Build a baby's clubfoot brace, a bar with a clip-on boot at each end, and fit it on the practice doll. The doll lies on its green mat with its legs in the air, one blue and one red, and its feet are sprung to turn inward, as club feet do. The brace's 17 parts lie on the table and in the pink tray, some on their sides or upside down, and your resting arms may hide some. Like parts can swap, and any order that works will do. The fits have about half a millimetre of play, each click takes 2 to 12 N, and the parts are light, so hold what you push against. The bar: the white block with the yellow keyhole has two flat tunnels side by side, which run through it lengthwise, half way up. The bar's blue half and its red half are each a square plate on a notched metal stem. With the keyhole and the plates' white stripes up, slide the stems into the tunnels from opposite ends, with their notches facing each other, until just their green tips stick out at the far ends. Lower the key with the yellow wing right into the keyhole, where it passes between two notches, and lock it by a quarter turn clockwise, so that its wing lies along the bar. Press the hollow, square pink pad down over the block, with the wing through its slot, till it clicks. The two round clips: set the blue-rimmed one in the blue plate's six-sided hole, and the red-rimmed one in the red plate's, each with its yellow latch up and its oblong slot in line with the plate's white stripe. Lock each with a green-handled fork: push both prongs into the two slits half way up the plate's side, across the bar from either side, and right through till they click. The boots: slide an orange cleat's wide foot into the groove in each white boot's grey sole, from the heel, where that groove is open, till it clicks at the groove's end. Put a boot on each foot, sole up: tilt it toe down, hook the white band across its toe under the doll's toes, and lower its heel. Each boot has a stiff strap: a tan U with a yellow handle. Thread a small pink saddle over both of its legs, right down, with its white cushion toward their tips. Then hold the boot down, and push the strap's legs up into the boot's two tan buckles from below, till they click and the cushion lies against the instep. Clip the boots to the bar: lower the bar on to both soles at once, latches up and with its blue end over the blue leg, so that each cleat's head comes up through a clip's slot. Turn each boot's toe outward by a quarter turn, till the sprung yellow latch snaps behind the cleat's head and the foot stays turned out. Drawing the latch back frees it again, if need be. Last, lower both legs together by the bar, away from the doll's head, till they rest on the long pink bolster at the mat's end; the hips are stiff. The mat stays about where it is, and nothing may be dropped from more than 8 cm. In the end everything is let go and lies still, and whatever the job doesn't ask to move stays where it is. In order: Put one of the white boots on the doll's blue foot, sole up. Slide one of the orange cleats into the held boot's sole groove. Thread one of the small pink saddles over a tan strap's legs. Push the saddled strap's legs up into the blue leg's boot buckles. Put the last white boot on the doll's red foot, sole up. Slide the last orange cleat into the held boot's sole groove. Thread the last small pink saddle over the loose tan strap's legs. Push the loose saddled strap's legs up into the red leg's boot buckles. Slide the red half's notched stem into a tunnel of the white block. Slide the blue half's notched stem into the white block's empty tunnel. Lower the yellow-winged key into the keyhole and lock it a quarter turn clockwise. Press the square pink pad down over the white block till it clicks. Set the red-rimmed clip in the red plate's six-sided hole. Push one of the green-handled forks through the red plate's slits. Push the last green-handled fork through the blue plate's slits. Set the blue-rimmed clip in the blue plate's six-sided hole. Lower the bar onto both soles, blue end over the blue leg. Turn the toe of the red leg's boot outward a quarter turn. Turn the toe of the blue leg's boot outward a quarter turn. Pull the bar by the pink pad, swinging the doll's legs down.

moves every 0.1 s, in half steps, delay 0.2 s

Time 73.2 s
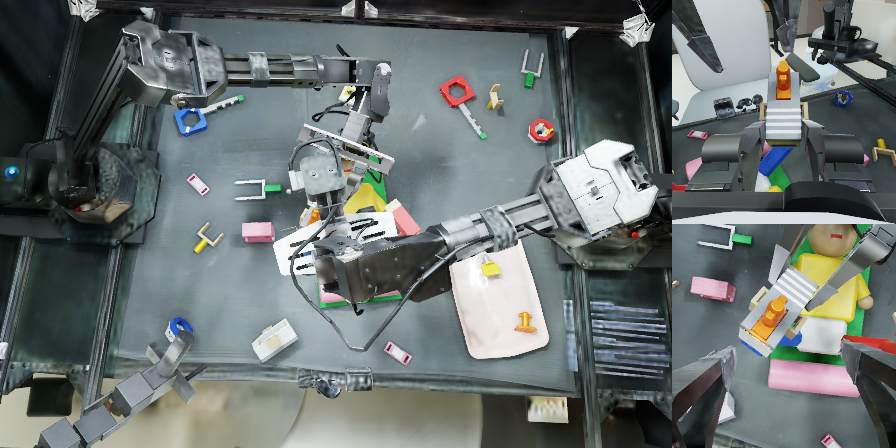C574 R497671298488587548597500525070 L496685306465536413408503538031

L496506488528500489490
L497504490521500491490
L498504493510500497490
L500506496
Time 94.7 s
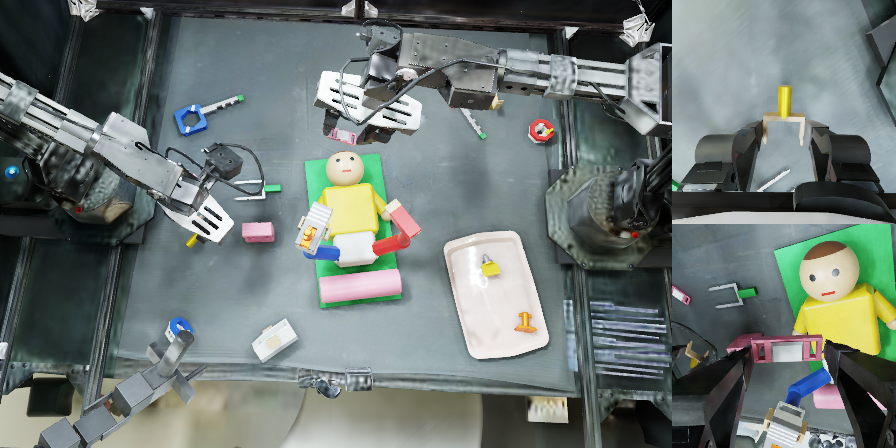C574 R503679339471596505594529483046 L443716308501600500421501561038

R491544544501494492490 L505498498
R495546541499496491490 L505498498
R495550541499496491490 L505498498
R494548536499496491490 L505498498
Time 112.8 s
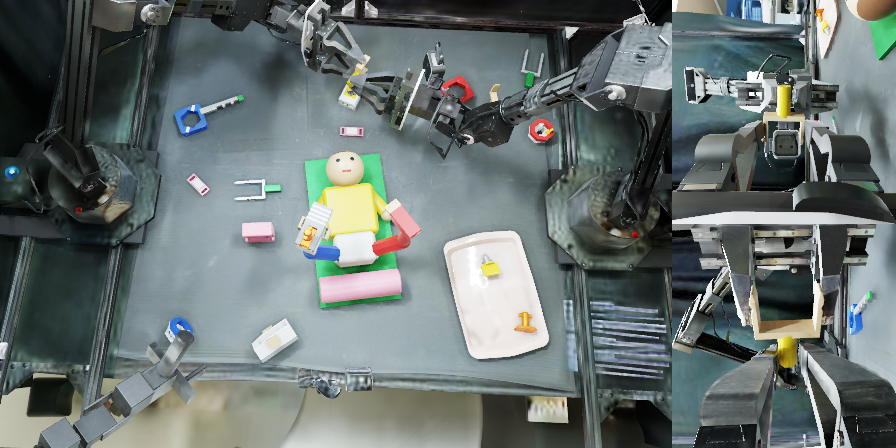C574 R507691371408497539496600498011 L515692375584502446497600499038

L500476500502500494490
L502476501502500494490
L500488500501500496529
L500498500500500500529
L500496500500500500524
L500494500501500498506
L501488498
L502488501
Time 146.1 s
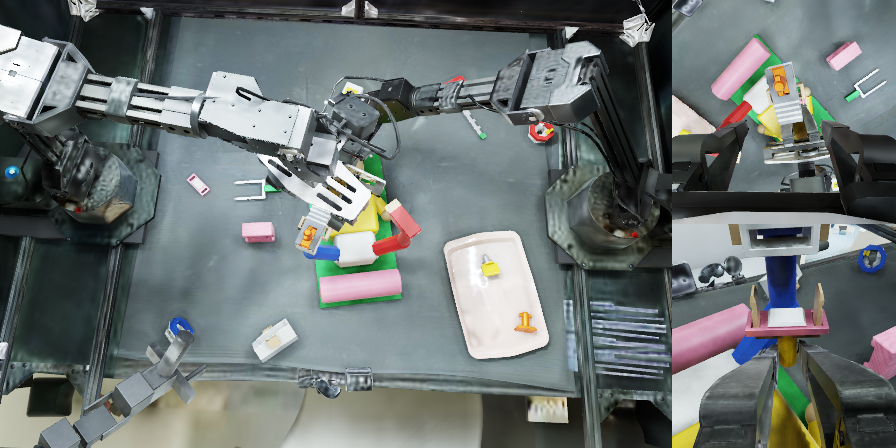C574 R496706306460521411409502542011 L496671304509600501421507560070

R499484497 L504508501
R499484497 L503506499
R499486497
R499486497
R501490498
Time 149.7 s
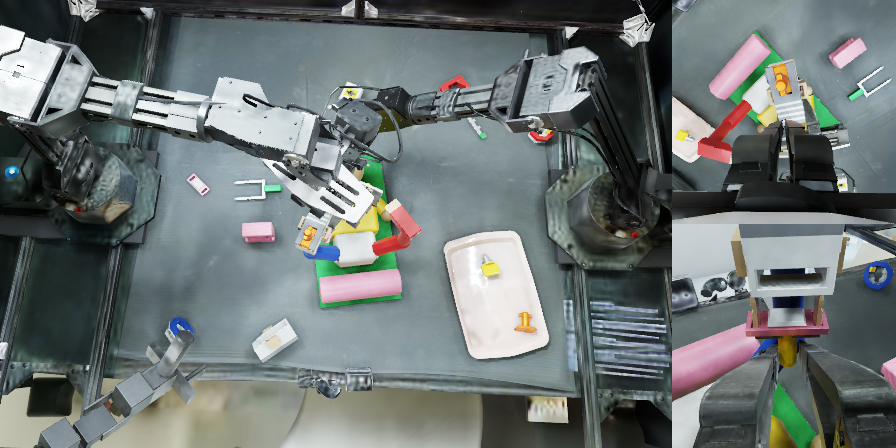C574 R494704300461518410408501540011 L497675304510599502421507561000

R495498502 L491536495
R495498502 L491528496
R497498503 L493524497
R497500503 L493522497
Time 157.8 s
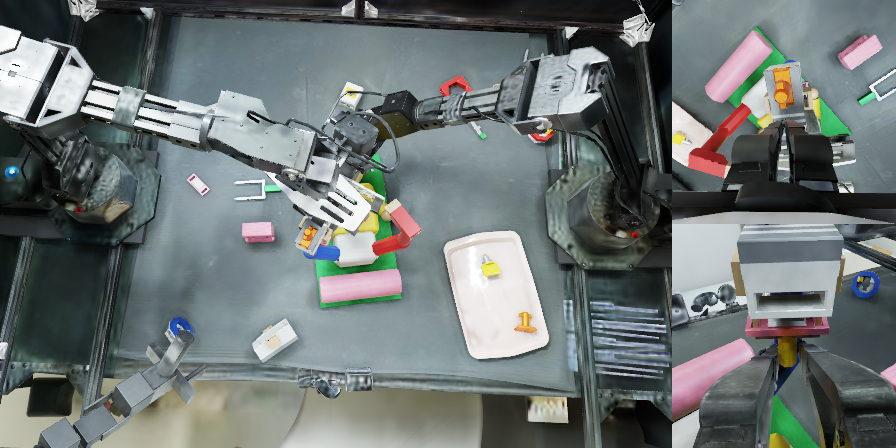C574 R493702299454514412412501547011 L498682304513599502421509560000

R501494498 L487524499502500507500
R499494497 L487524499501500509500
R499496497 L487522499501500509500
R499496497 L489524500501500509500
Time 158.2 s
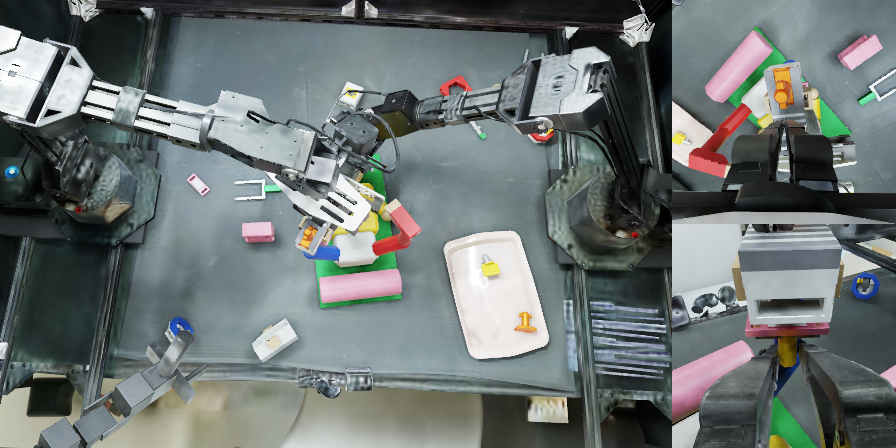C574 R493701299454514412412501547011 L498682304513599502421509560000

R501488498 L487524499502500507500
R501480498 L489524500502500507500
R499480502 L489524500501498509500
R501490498 L487524499501500509500
L487524499502500507500
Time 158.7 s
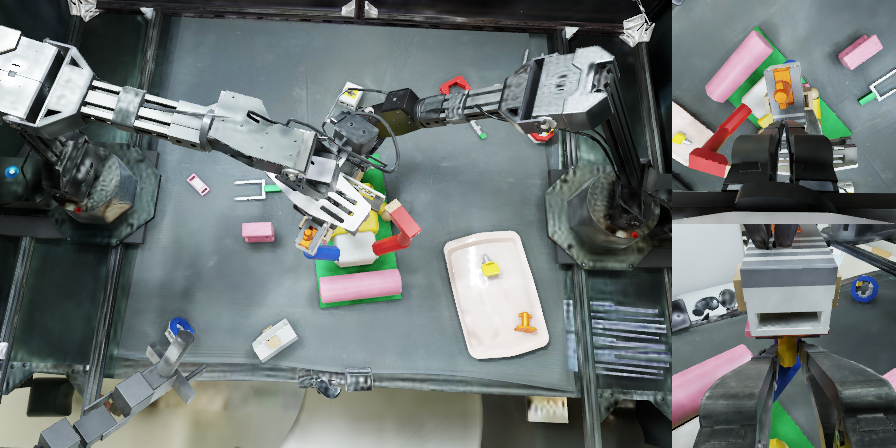C574 R493699299454514412412501547011 L498682304513599502421509560000

R501496498 L487524499501500509500
L487524499501500509500
R501496498 L487524499503500510500
L489524500502500507500
L489524500502500507500
R501496498 L487524499501500509500
L489522500501498509500
L489524502501500509500
L487524499502500507500
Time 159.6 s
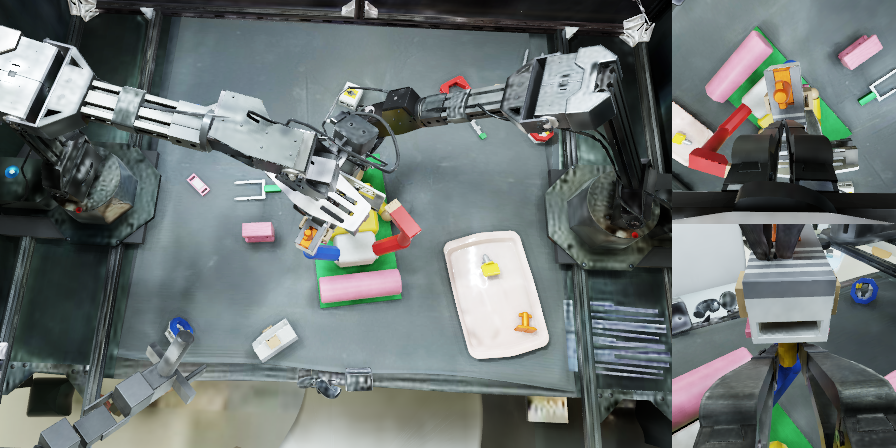C574 R493699299454514412412501547011 L498682304513599502421509560000

L489524500502500507500
R500492500502498501490 L487526499501500509500
R500486500 L489526500501500509500
R499482502 L487528499501500509500
R498476499503498503490 L487526499502500507500
R497476501 L489526500502500507500
R497472501 L489526502501500509500
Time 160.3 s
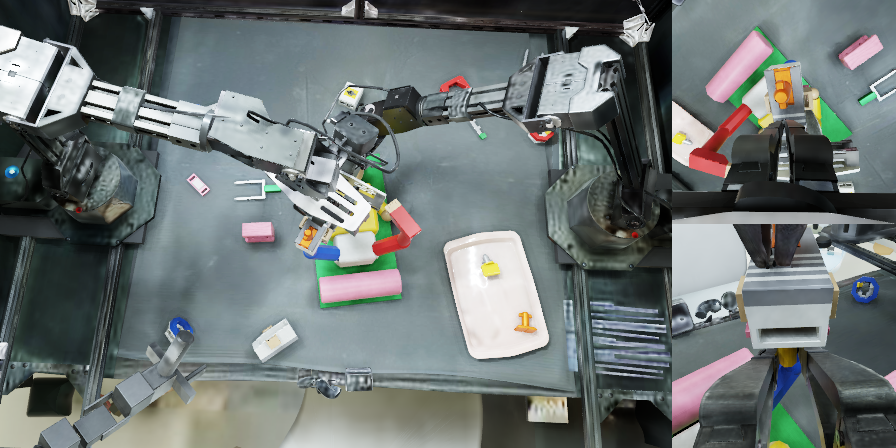C574 R494698299454515412412503547011 L498682304513599502421510560000

R498480499 L487526499501500509500
R497484501 L487524499501498509500
R498482499 L487526499501500509500
R498482499 L487526499503500510500
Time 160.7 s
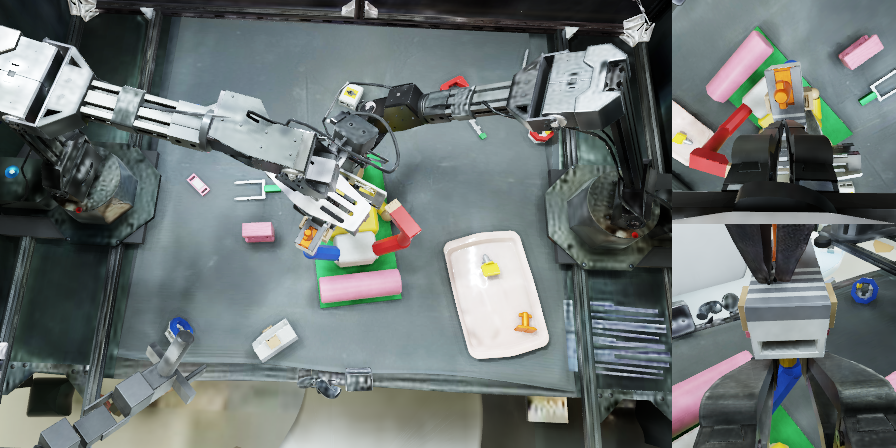C574 R494696299454516413412503547011 L498682304514599502421510560000

R497482501 L489526500502500507500
R498484499 L487526499501500509500
R496482499 L487526501503500510500
R498482499 L487526499503500510500
R497482501 L487528501503500510500
R498482499 L487526499501500509500
R497480501 L487526501501500509500
R498484499 L487526499503500510500
R498484499 L489526502503498510500
R498482499 L487528501503498510500
R499482497 L487526499501500509500
R498484499 L487528501503500510500
R500494500501500503522 L487528499503500510500
R502504501500500500522 L489526502501500509500
R500504500500500500516 L487526501503500510500
R500510504 L489526500503500510500
R500510504 L489526502501500509500
R500512506 L487526499501500509500
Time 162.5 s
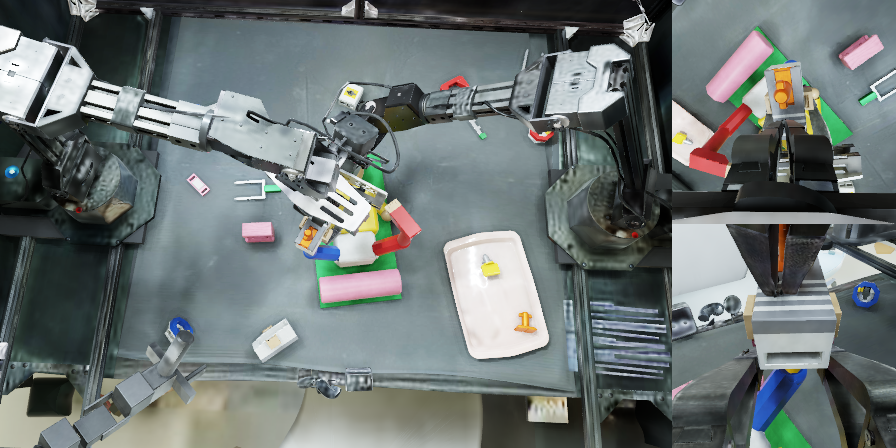C574 R494695298455516412411502546031 L498682304514599502421510560000

R500522511 L487526499501500509500
R502532516 L487526499501500509500
R511528532 L487526499501500509500
R516526543 L487528499503500510500
R516522551498504495500 L489528502503498510500
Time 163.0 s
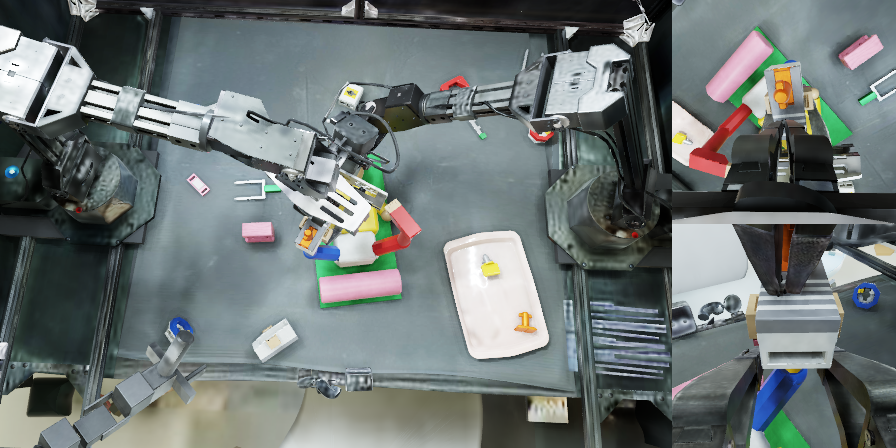C574 R494695298455516412411500545031 L498682304514599502421510560000

R510520545498504495500 L487526499501500509500
R509518538 L487526499501500509500
R509516531 L487526499501500509500
R509518531 L487526499501498509500
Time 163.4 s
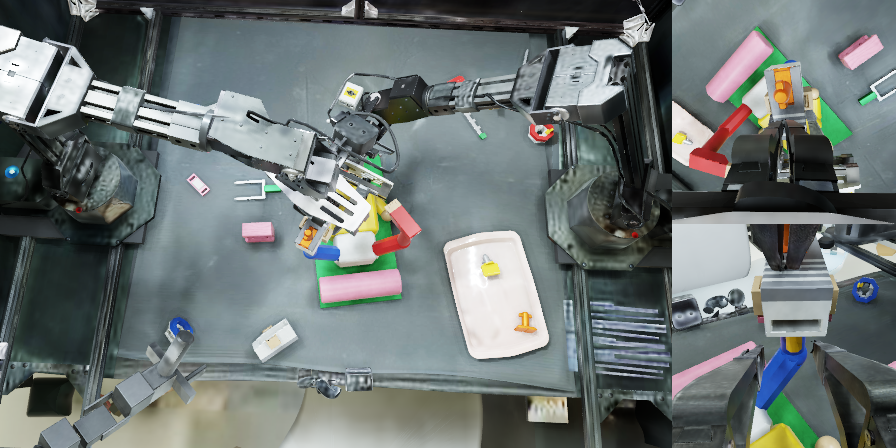C574 R497696303456516412411501545031 L498682304514599502421510560000

R508516533 L487526499501500509500
R508514535 L489528502503500510500
R508512535 L487526499501500509500
R508512533 L487526499501498509500
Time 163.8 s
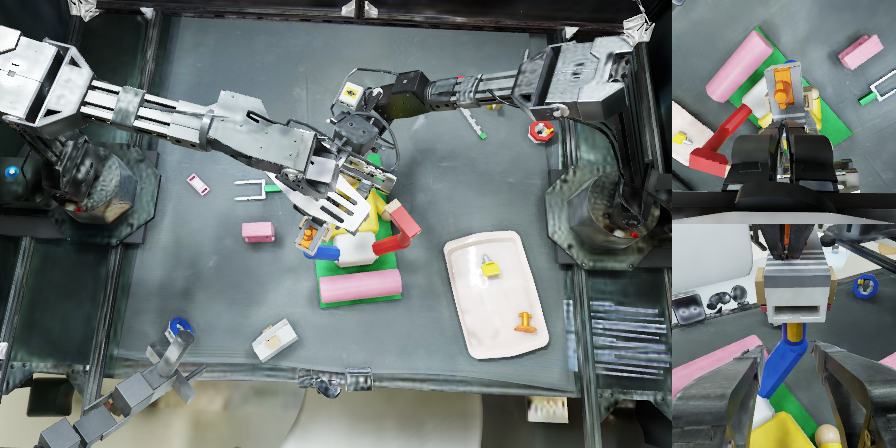C574 R498696305456516411410501544031 L498682304514599502421510560000

R506512528 L487528499503500510500
R502512522 L487526499501500509500
R502510518 L487528499503500510500
R500510517 L489526502501500509500
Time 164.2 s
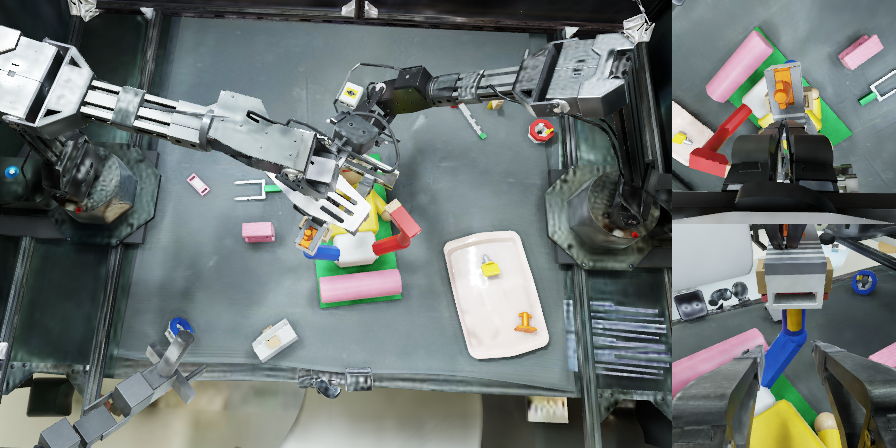C574 R499696307456516411410502544031 L498682304514599502421510560000

R502510518 L487526499501500509500
R500510517 L487526499501500509500
R500510517 L487526499503500510500
R500510517 L489526500502500507500
R500510517 L487526499501500509500
R500508517 L489526502501498509500
R500510517 L487526501503498510500
R500510517 L487526499501500509500
R499510519 L487526499501500509500
R500510517 L487526499503500510500
R500510517 L489526502502500507500
R520488527501504498519 L489520502501500509500
R539468537500504500519 L489514500501500509500
R542462540500506500511 L487514499503500510500
R547462540 L490506498502500507500
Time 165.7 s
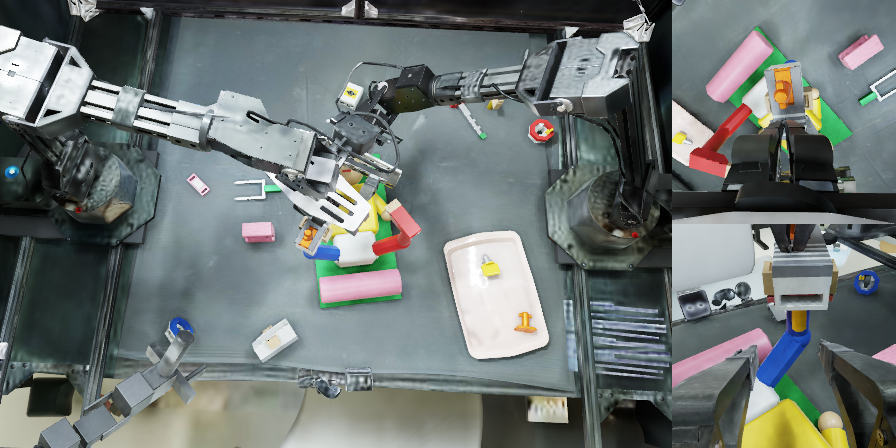C574 R501694308457516411410502544044 L498682304513599502421510560000

R553462536 L490502498502500507500
R540474530 L492502499
R521492523 L494486498
R506508517 L497470497
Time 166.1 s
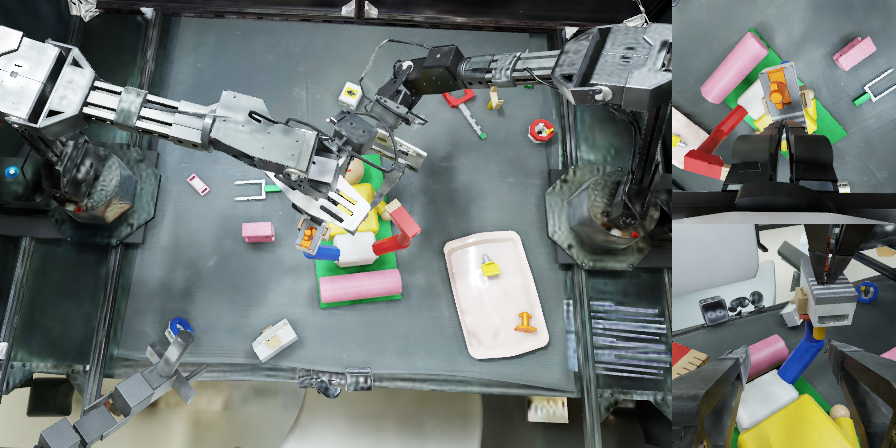C574 R510685312456516412411500545050 L497682304511599503420507560000

R502514516498504495500 L497448497
R502514516 L498434495
R511474498513504499500 L490418498498500495500
R521436480527506502500 L483404500496500488500
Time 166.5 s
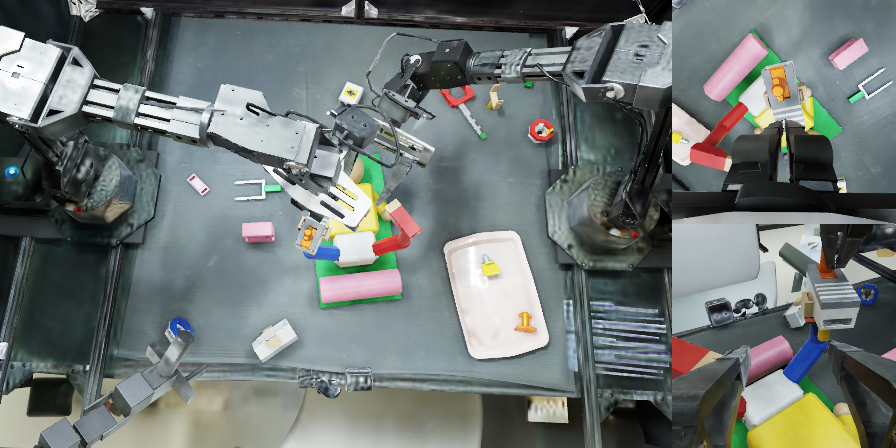C574 R511684312456516412411501545050 L496676304509600503420506560000

R530410467535508509500 L473392502494502478500
R538408459537508510500 L466382504492502471500
R538426468531510510500 L475420503494502478500
R535440477526512510500 L487460501497502490500
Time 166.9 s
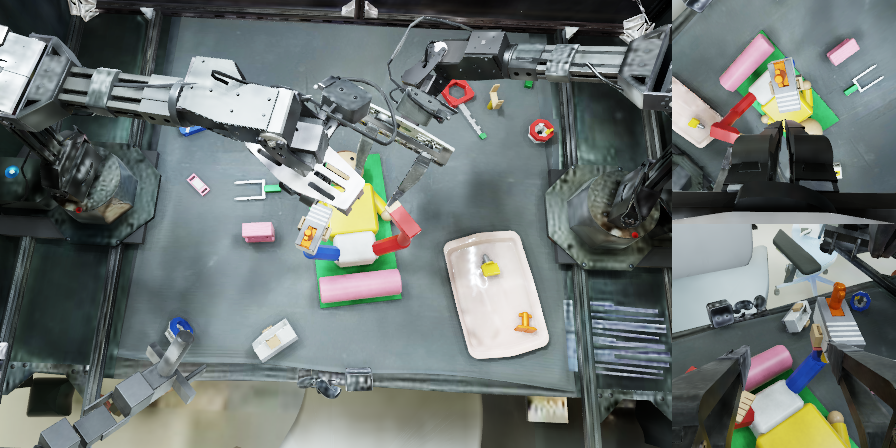C574 R516670308452528417412489547050 L494661305517599501420513559000

R530452484522514509500 L494490498
R531454486522516509500 L497494497
R534456485524520509500 L497496497
R522472494517518505500 L497496497
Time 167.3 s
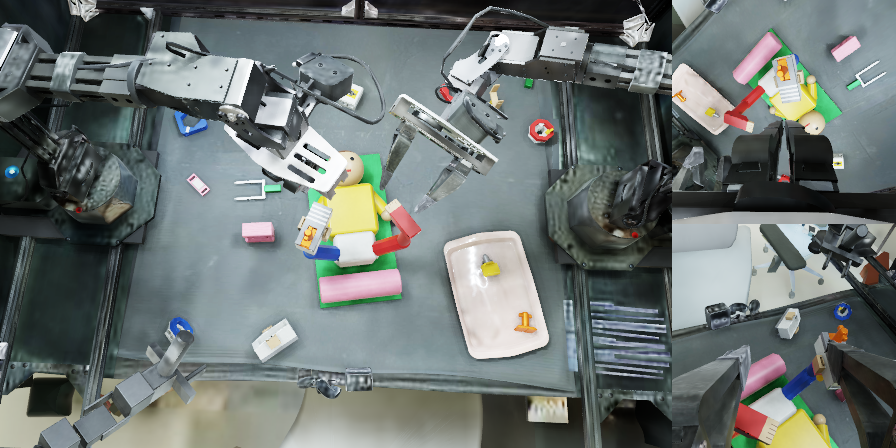C574 R524656301445537425417473549050 L492653305523597500422519559000

R508490501516524502500 L497498497
R497506507518532498500 L497498497
R483516515519540497500 L497498497
R473520520518540498500 L497498497
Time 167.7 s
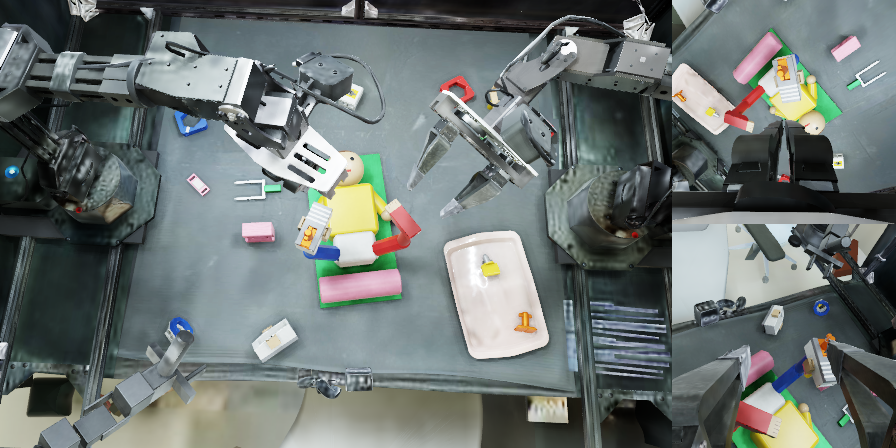C574 R530647298434541437425462554050 L492653305523597500422519559000

R459522527514542501500 L497498497
R452524529513542505500 L497498497
R443518525509542510500 L497498497
R437510518507540516500
